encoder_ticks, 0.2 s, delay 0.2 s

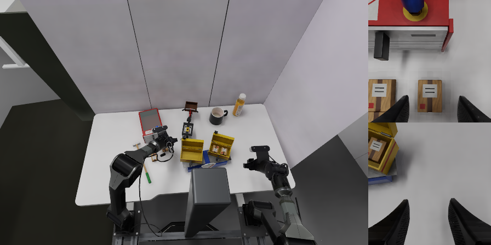R joints -8 52 -30 5 43 -14, 212 -325 177, 52 2 -86, 3 -100 0, 40. L joints -36 112 -71 30 39 -69, 385 126 77, 40 9 -91, 23 -97 1, 48. Camera -127 34 1072, 55 -3 -84, -5 -100 0
1962,2638,1704,2109,2541,1893,40,1643,3326,1246,2389,2490,1260,48

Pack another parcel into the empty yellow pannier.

1962,2638,1704,2109,2541,1893,40,1648,3340,1254,2396,2478,1253,49
